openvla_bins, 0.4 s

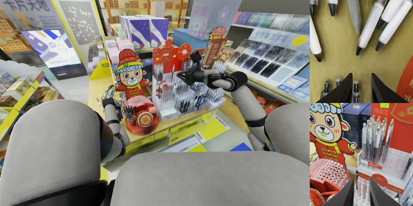R 137 -159 543, -71 -26 65, 68 -52 53, 17. L -291 147 763, -9 59 81, 91 -28 30, 20. Base. Camera 676, 2 -71 -71

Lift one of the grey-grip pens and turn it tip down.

128 128 128 128 128 128 49 128 133 133 128 128 127 61 128 128 128
